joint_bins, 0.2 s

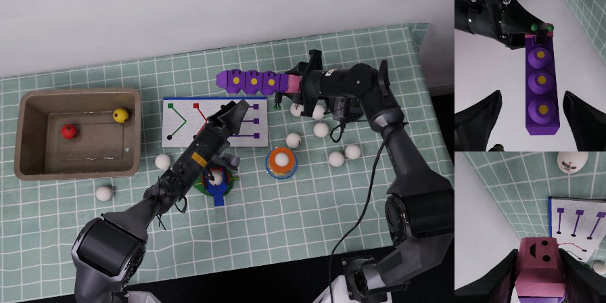R joints 2 107 -82 37 49 81, 454 -188 163, 40 47 -79, -92 25 -32, 39. L joints -36 118 -55 11 -64 107, 407 -55 189, 68 -73 6, 34 24 -91, 72. Camera 123 6 1002, 22 -3 -97, -14 -99 0

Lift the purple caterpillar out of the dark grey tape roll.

128 129 127 126 131 134 73 127 131 122 126 131 129 185
